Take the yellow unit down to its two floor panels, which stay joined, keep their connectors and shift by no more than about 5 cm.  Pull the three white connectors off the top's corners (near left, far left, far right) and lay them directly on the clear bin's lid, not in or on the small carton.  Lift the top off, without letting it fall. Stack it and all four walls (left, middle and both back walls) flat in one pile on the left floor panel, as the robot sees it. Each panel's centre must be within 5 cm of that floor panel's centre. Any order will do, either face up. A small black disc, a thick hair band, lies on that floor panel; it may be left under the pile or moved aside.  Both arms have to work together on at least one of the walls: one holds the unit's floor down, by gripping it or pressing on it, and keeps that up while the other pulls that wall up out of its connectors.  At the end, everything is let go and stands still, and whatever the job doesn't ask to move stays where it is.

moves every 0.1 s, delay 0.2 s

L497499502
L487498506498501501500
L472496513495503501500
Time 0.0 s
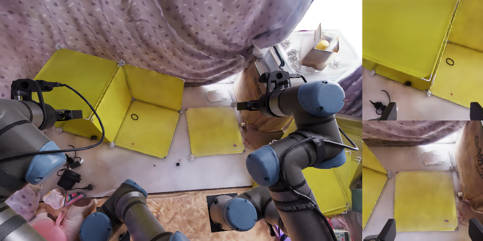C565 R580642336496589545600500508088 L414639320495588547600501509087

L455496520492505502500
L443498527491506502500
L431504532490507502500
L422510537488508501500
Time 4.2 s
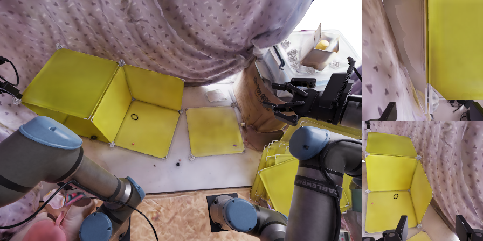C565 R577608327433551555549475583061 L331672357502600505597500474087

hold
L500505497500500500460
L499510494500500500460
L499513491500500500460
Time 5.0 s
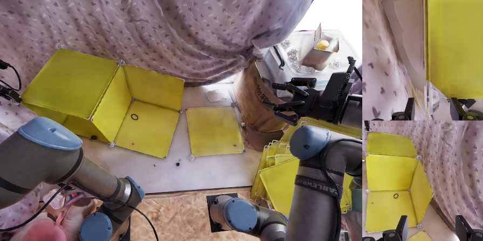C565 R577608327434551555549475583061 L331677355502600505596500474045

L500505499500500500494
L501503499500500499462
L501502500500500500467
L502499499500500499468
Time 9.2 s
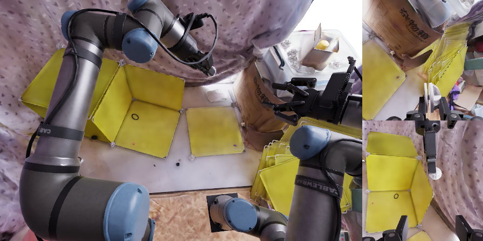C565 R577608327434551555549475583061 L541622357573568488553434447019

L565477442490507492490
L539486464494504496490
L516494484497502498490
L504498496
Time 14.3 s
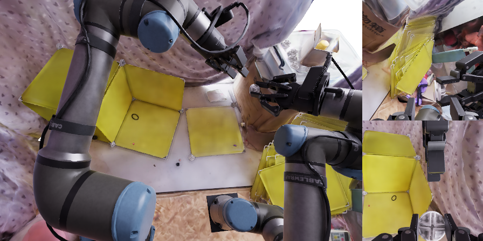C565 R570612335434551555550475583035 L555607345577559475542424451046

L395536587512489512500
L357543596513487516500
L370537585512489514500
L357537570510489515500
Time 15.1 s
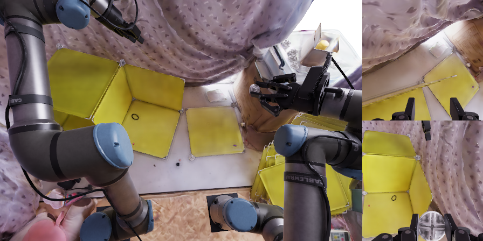C565 R570612335434551555550475583035 L461635408551584517579462451046

L376523516503490513500
L411516504501494510500
L442510501501496506500
L451509500500497505500
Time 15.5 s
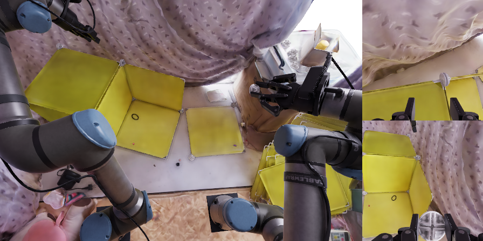C565 R570612335434551555550475583035 L417644415534590526589478460046

L488503500
hold
hold
hold
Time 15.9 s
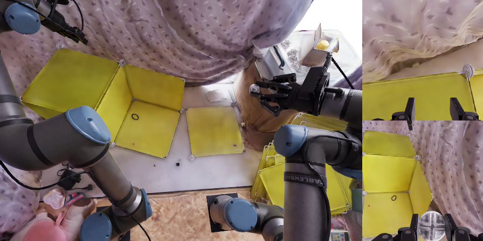C565 R570612335434551555550475583035 L403647416529592527591483462046

L486506510502499501500
L451523532505496504500
L407544556509492507500
L379560564510490509500
L381561554510491509500
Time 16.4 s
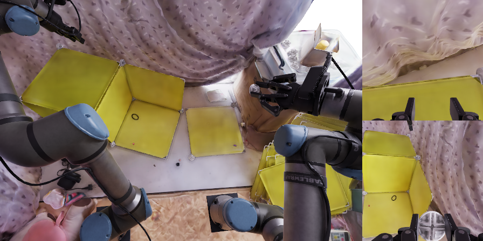C565 R570612335434551555550475583035 L393651423525591532592487464046

L414546534507494507500
L459522514503497504500
L489505503
hold
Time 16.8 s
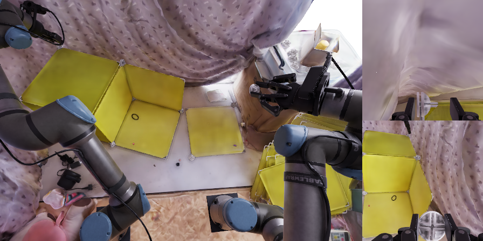C565 R570612335434551555550475583035 L356671440513589543596499473046

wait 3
R501499502499501500490
R505495507497503499490
R511488516495507499490
R518482526492510498490
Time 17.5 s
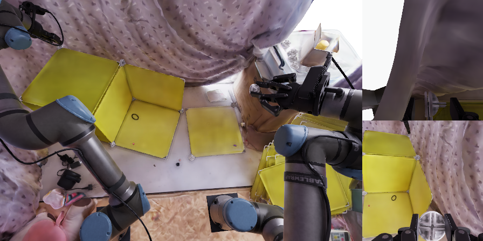C565 R571612335434551555550475583035 L354671440512589543596500473046

R524476533490514498490
R529472538487517497490
R534468542487521497490
R539466545486523497490
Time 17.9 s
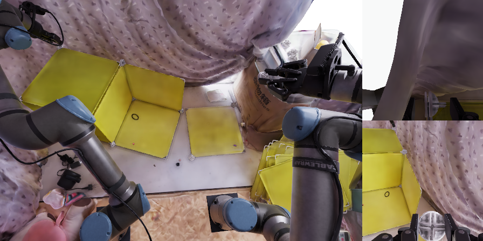C565 R578605344443559558561482577035 L354671440512589543596500473046

R543465546487526497490
R545464545487527496490
R547464543488529496490
R548465541490530496490
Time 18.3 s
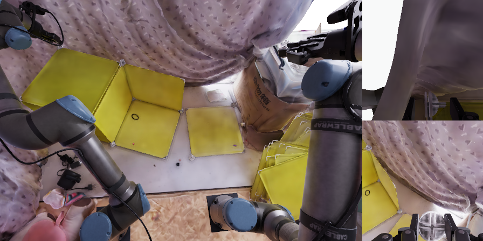C565 R592592360464571561581491558035 L354671440512589543596500473046

R548467537492530496490
R547469533494529496490
R545471529495529496490
R543474525497528496490
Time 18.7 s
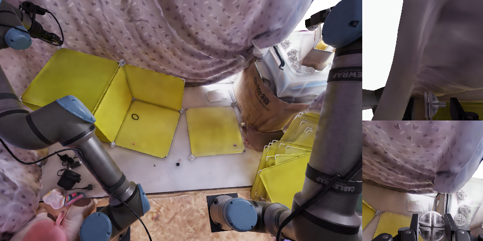C565 R610579374491579560596492525035 L354671440512589543596500473046

R539478520498525496490
R535481515499522496490
R529484512500519496490
R523487509501516496490
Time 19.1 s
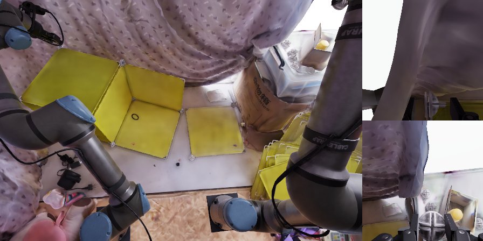C565 R625569383515581556599487492035 L354671440512589543596500473046

R517492507501512497490
R510496504500507499490
R504499503
hold
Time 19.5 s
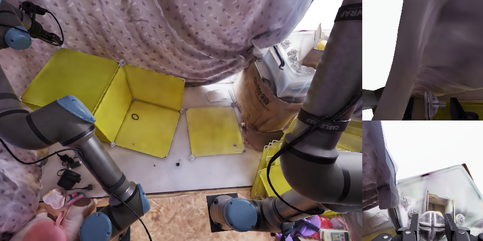C565 R633564385529580553595483473035 L354671440512589543596500473046

hold
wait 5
R512512513500505501490
R544545544499516502490
R590593577499531504490
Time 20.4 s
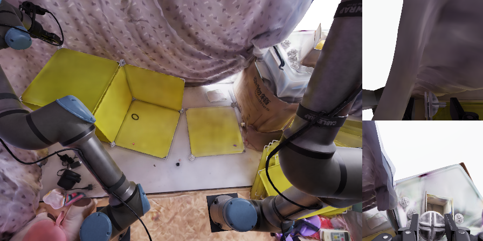C565 R634565386530580552594483472035 L354671440512589543596500473046

R572576559499524503490
R591599555499529504490
R608619548499532503490
R596606540499529503490
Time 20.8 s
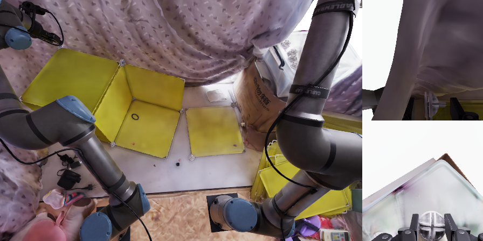C565 R658590407540582541583487446035 L354671440512589543596500473046

R579592521499523501490
R554564509500516501490
R545555506500513500490
R511513501
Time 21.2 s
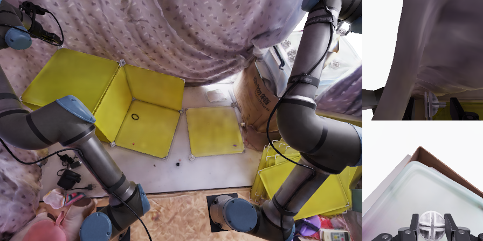C565 R691626419548584525561488421035 L354671440512589543596500473046

hold
hold
hold
hold
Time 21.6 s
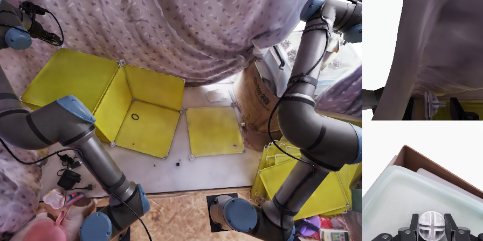C565 R698634420550584522555489417035 L354671440512589543596500473046

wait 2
R499504500
R499506500
R499507500
R499507500
R499506500499499501514
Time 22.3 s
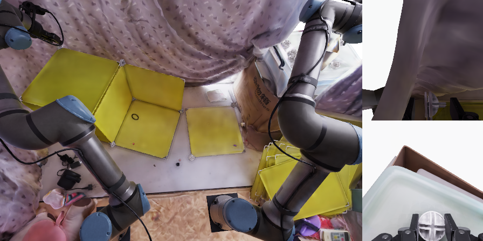C565 R698635420551583522554489417035 L354671440512589543596500473046

R498505500499499501513
R498504500499500501515
R499501500499500500511
R500500500
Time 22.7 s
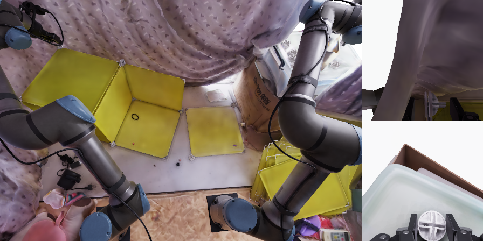C565 R698636420550584522555489417043 L354671440512589543596500473046

hold
hold
hold
hold
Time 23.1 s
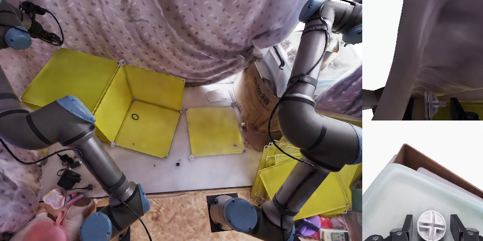C565 R698636420550584521555488417049 L354671440512589543596500473046

R500498500
R500496500
R499490500
R498486499
R493479497
R488476495
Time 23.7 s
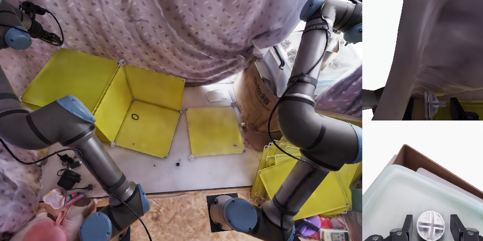C565 R698634420550584521555488417049 L354671440512589543596500473046

R478467494502495499500
R471460494503491498500
R465459495505485497505
R466464497506483496505
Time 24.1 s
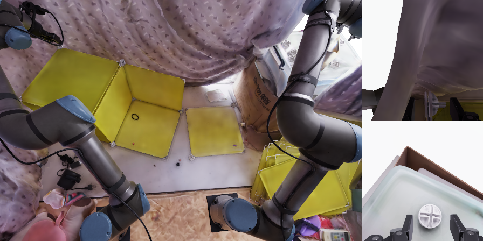C565 R693625418550584523558488419049 L354671440512589543596500473046

R466469498506481496506
R466468499507481495500
R465469499506480496500
R465469498506480495500
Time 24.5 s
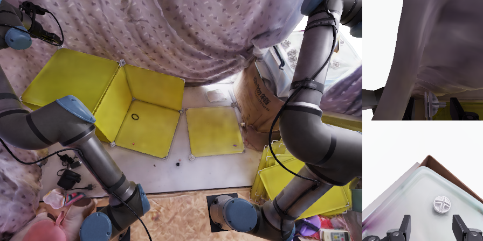C565 R680613417547579539573490432055 L354671440512589543596500473046

R465468498506480496500
R465468498506481495500
R467470498506482496500
R468471498506482496500
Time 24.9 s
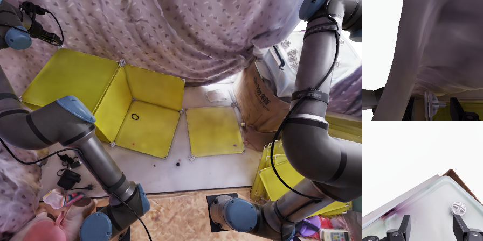C565 R668602417539573556587490452055 L354671440512589543596500473046

R476478498505486497505
R481482499503489498505
R491490499502495499505
R495493499
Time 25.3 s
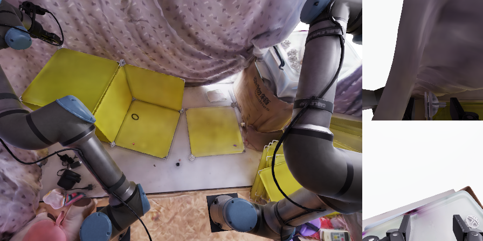C565 R658594417530568567595488470058 L354671440512589543596500473046

R499497499
R500497499
R500497499
R500497499
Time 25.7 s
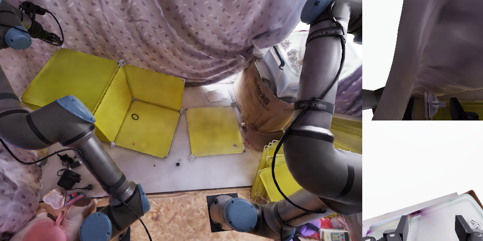C565 R656592417528567569595488473060 L354671440512589543596500473046

R500497499
R500497499
R500498499
R500498499
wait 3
R497500497499499500500
R490501489498495500500
R478503478497488499500
R465505466496481499500
R455507454496475499500
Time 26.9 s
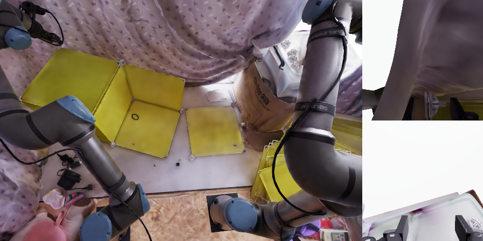C565 R654592415525568569596488477060 L354671440512589543596500473046

R446509443496471500500
R439511433497468500500
R433512425499466500500
R429514419501464500500
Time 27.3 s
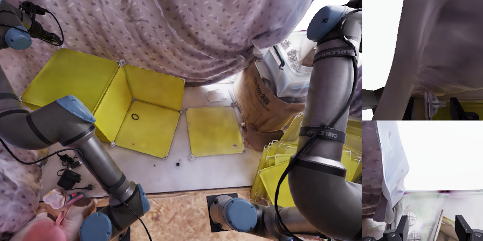C565 R637594398503571570599487509060 L354671440512589543596500473046

R426516416504464501500
R427516415507465502500
R430517416509467503500
R436516421511469504500
